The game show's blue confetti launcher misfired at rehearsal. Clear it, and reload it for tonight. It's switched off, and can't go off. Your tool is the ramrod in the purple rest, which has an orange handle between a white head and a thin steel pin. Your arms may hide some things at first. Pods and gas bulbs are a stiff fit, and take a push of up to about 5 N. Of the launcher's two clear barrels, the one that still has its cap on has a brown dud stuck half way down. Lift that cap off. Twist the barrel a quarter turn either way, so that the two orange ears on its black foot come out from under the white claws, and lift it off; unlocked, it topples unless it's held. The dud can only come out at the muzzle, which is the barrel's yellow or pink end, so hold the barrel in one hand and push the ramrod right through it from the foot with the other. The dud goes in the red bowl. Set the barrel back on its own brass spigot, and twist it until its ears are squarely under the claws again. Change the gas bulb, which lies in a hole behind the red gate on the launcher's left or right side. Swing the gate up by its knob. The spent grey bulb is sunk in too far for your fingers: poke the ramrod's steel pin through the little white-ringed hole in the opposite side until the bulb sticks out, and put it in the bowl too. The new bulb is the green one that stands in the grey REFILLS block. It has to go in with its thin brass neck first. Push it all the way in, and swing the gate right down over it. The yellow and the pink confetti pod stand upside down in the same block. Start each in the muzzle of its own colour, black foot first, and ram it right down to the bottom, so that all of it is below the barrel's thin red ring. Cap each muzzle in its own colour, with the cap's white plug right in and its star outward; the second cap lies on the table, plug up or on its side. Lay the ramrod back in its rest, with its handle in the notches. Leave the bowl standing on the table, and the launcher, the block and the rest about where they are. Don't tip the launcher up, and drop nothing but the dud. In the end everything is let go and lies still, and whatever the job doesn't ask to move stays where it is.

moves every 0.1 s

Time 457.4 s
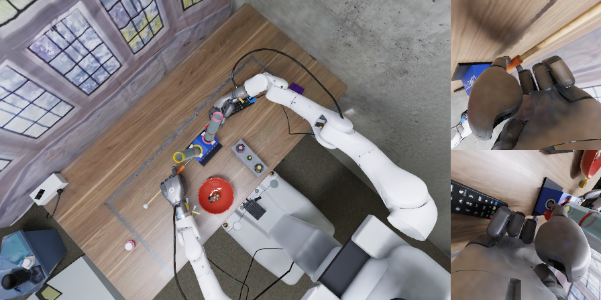C580 R490762325484554418561440448045e592693300 L446768269481585549435451558015e508716138

L516499516
L510499510
L509499509
L509499510
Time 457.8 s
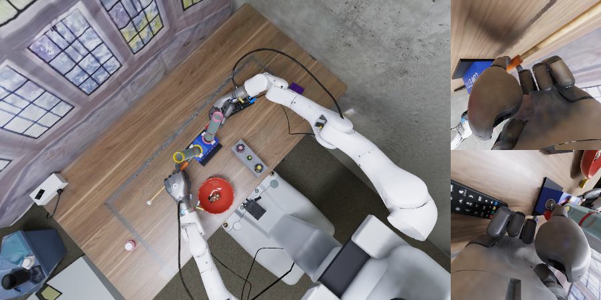C580 R490762325484554418561440448045e592693300 L449768273481585549434451558015e509717140

L509499508
L508499507
L507499507
L507499507
